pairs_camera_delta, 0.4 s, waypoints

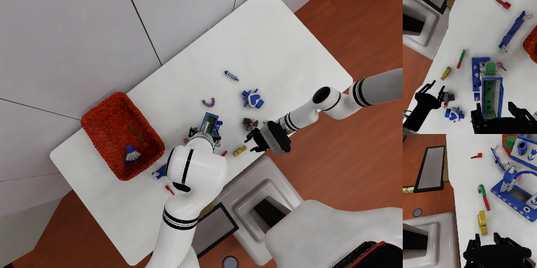R 191 41 768, -41 38 83, -53 -84 11, 33. L 13 0 627, 8 -16 98, -95 -30 3, 61. Camera 825, 0 -9 -100

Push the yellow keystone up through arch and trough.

R: position x=+2 y=-2 z=+7 rotation rx=+1.7 ry=-0.6 rz=-3.3 grip=-1 | L: position x=+0 y=+0 z=+0 rotation rx=+0.1 ry=-0.1 rz=+0.0 grip=+1
